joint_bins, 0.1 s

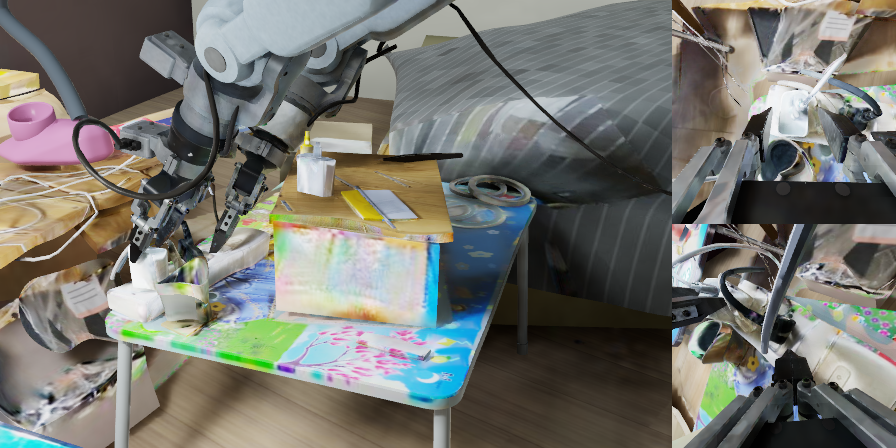R joints 17 85 -102 32 140 -31 -16, 708 40 38, 29 57 -77, 30 -82 -49, 0. L joints -21 -69 85 -53 -124 30 -24, 745 136 76, 49 -8 -87, -15 -99 1, 45. Camera 296 880 457, 27 -88 -38, -96 -29 1

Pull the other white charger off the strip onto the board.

128 128 128 128 128 128 128 0 129 127 128 129 129 127 129 112
